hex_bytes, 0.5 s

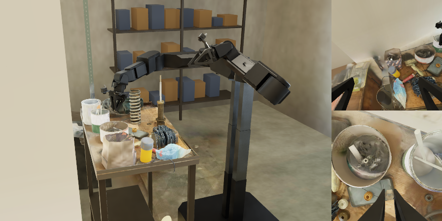R -272 627 1746, -19 94 -29, -64 10 76, 13. L 125 331 1521, -88 37 -31, -20 30 93, 99. Camera 767, 0 34 94, 100 0 0

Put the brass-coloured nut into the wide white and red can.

8B9483BB37E38817B2FFF80080080080080080002D
